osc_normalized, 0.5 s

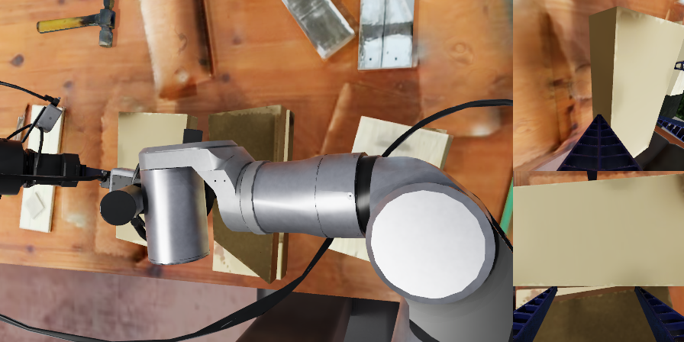R 306 120 146, 4 47 -88, 100 -10 0, 103. L 317 266 148, 0 -57 -82, 0 -82 57, 0. Camera 322 -210 804, 0 30 -95, 1 -95 -30

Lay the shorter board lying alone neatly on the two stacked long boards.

[-0.015, -0.144, 0.034, 0.003, -0.004, 0.001, -1.00, -0.019, -0.143, 0.030, -0.044, -0.007, 0.005, 1.00]
